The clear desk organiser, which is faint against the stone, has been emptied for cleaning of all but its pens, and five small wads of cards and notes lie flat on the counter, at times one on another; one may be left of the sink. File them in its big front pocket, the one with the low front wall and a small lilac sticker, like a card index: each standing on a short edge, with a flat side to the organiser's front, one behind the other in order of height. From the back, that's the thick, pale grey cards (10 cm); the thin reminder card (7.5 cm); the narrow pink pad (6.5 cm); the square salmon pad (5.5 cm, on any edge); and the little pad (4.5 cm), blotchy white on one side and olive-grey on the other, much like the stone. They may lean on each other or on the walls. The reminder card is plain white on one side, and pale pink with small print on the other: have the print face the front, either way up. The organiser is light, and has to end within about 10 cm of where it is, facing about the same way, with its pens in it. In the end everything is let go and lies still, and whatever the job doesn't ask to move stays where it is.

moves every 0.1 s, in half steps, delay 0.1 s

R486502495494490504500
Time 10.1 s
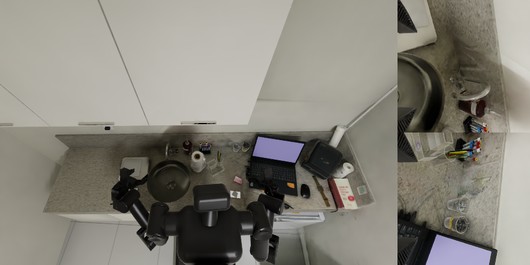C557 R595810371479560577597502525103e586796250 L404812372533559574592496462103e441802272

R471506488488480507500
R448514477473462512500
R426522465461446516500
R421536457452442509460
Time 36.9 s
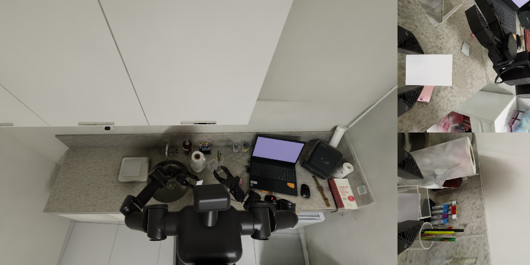C557 R535834382444514582583515554063e623779290 L499842356580555477472501404048e409784297

R431482416522446505500 L495478484487492455490
R416476413525440510500 L493482486488492461490
R408472410525436512500 L495486488490494465490
R417472421523442513500 L498488492495496476490
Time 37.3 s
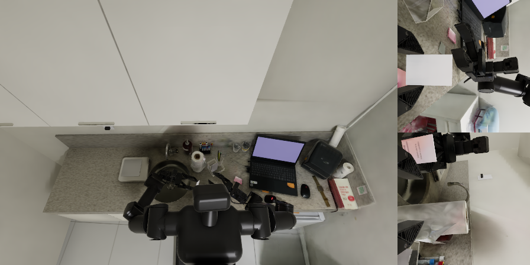C557 R517828361413496548548507587063e619783289 L498837352594524477477501403048e414790292

R428474434519450515500e449538517 L500494496495496484490
R451484459511468511500e458530509 L500492500500498492490
R471490480506484508500
R490498493504492502500
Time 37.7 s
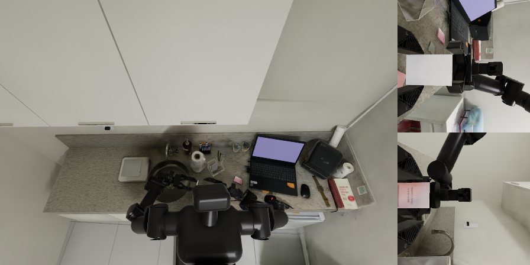C557 R507825350404486524524501597063e612788292 L498836352596517479478500402048e416792291

R496498502
R500498506
hold
hold
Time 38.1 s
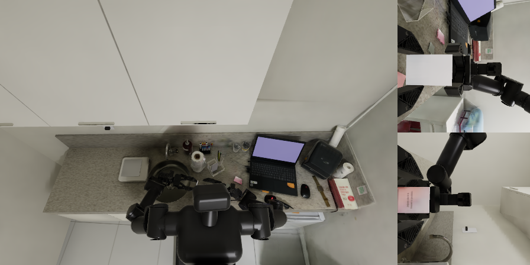C557 R506824350404485522522500598063e610788293 L498836352596517479478501402048e416792291

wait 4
R496500500
R492498500
R480496503
R470494504
R464492506
R464492506
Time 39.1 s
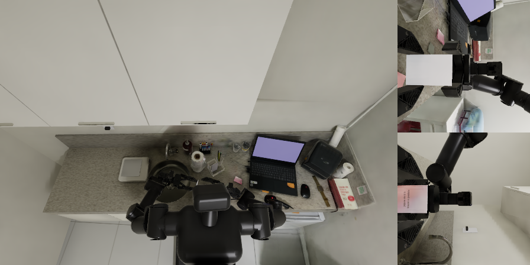C557 R501824351404485522522500597063e609789294 L498836352596517479478501402048e416792291

R474492504
R484494501
R492498500500500500470
R496498500500500500470
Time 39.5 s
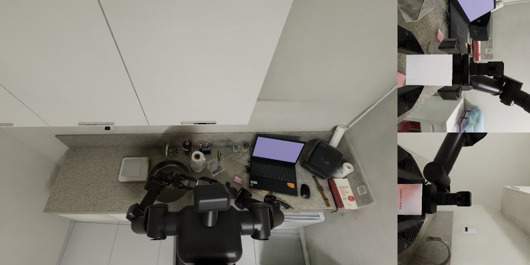C557 R497823352404485522522500598060e607790295 L498836352596517479478501402048e416792291

R498498500500500500477
R498498500500500502485
R498498500500500502486
R498498500500500500486
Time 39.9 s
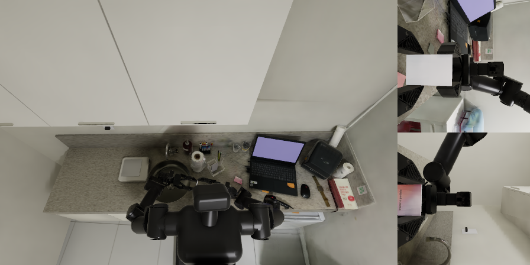C557 R497823352404485522522500598048e607790295 L498836352596517479479501402048e416792291

hold
hold
hold
hold
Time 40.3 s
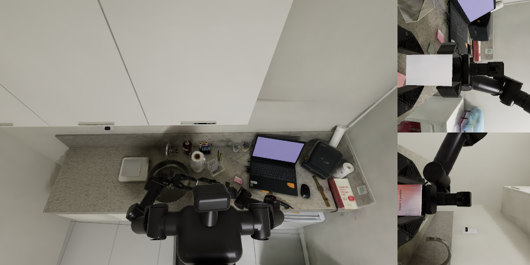C557 R497823352404485522522500598048e607790295 L498836352596517479479501402048e416792291

L500502500498502500518
L500502500498502500518
L500502500500500500515
L498500504500498500506
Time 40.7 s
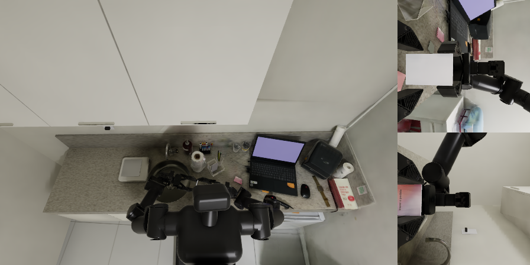C557 R497823351404485522522500598048e607790295 L498836352596517478478500403063e416792292

L492498502
L486498505
R513504509500506498490 L464494508
R523508517500512494490 L447490513
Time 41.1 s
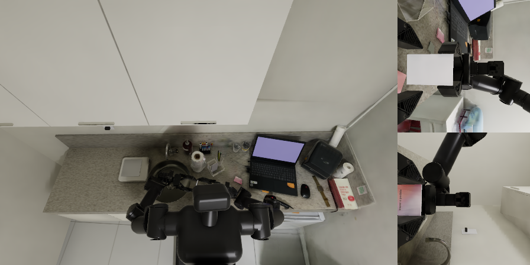C557 R497823352404485523523500597048e609789295 L496836352596517478477500403064e415791292

R548516533495526488490 L423482523
R569522544493536482490 L413478525
R594528558489548477490 L396472531
R607530569484554475490 L384466533
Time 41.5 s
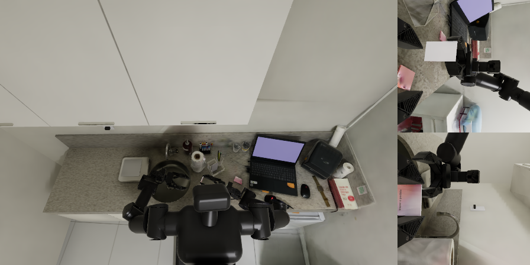C557 R511827363412498548548500588048e617784290 L479831355596516477477500403064e411788294

R609530569483556477490e551460453 L388466533
R609528569481558479490e537470456 L400470532
R596524558481550485490 L429478524e480472527
R581522549481542487490 L455484519e481474523
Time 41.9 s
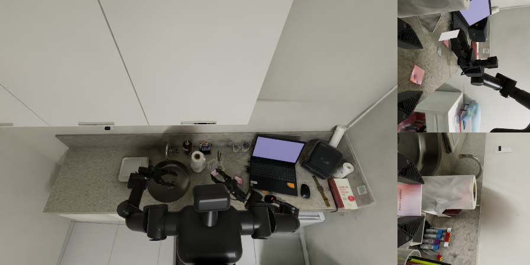C557 R530832377436516575576500565048e625778284 L462826359596516478478500403064e408784297

R554516533487530491490 L478496505
R531506518492518497490 L492498502
R512506505496508498490
R504504500
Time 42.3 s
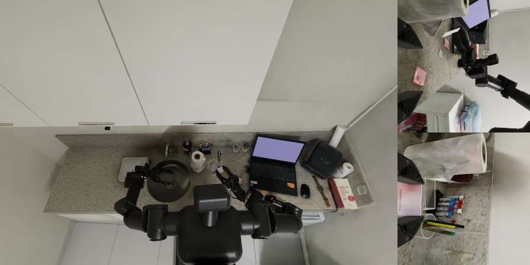C557 R541835384453525585587500549048e627775283 L458825361596517478478500402064e406781299

R500504496
R500504496
R500504496
R500504498
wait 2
R496502504500498502490
R493502510502498502490
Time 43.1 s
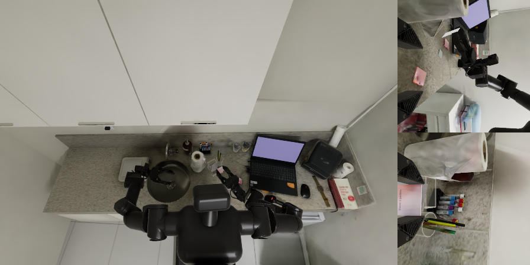C557 R541835384452525584587500549048e626776284 L458825361596517479478500402064e406781299

R486502527506500504490
R479498541510500507490
R478506539510500507490
R486514533508500503490
